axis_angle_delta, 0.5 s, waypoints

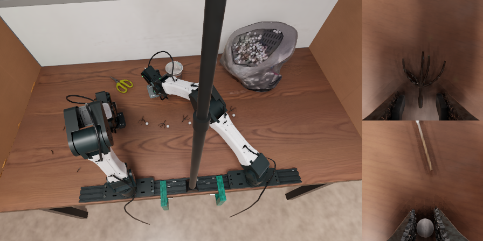R 506 126 14, 57 12 -81, 24 -97 2, 13. L 307 325 16, 30 8 -95, 23 -97 -1, 27. Camera -199 43 879, 51 -3 -86, -8 -100 -2

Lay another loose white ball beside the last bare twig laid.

right position: -0.6 0.8 3.5; rotation: 0.88 -0.47 -0.08 0.4; gripper: 0.9
left position: 0.1 0.9 3.8; rotation: 0.25 -0.91 -0.33 1.0; gripper: 2.7
